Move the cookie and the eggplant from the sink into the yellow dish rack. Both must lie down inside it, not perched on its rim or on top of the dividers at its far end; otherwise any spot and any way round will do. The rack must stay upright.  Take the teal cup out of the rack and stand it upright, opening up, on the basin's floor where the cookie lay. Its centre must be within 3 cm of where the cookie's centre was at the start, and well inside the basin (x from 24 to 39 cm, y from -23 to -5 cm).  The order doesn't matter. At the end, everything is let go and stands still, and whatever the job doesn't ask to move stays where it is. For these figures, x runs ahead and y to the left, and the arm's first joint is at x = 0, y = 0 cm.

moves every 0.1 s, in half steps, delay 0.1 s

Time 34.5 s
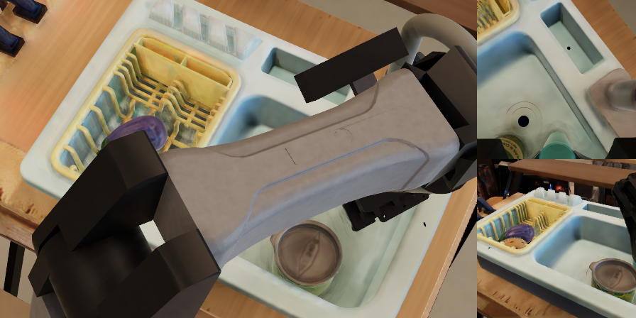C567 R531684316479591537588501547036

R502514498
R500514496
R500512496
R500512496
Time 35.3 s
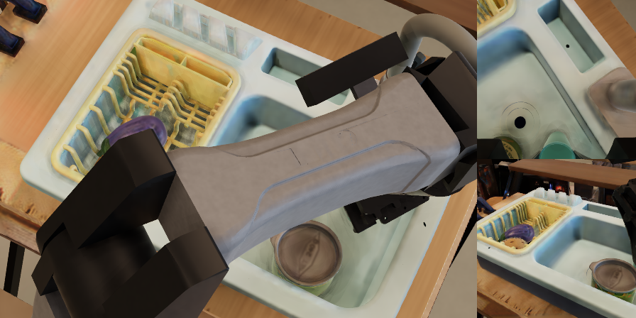C567 R531686316479591537588501547036

hold
hold
R502500498500500500516
R502498498500500500516
R500498498500500500514
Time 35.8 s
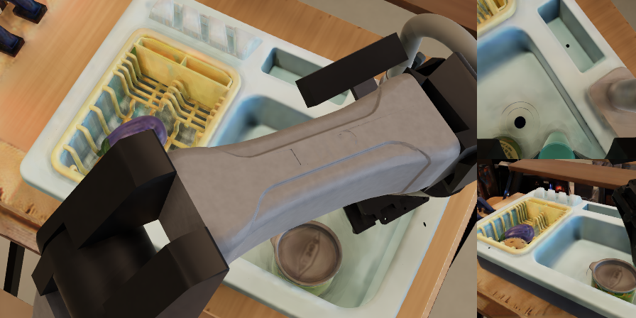C567 R532686316479591537588501547046

hold
R496476502
R492456501
R472422500500506500500
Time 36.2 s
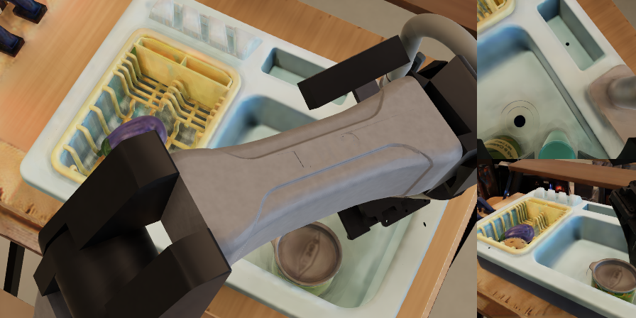C567 R532686315479591537588501547052

R454390500502512500500
R440386501502518500512
R432386502504520498512
R445414507504516498506
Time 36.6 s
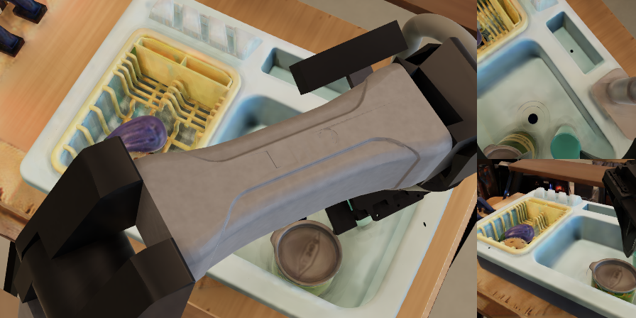C567 R527677314480591537590502543062

R463448507504510500500
R474476502502508504500
R480484502500506504500
R480484502
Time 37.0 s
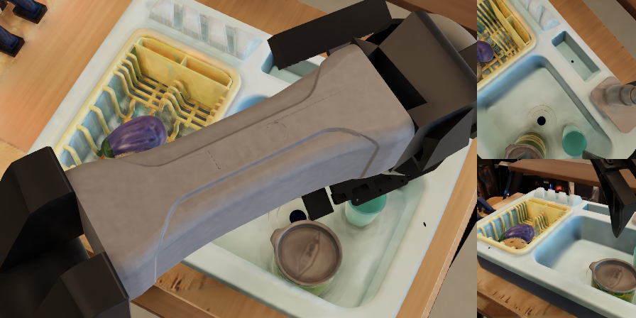C567 R524670314483591539592500539064

R484482503
R484484503
R488484503
R492486503
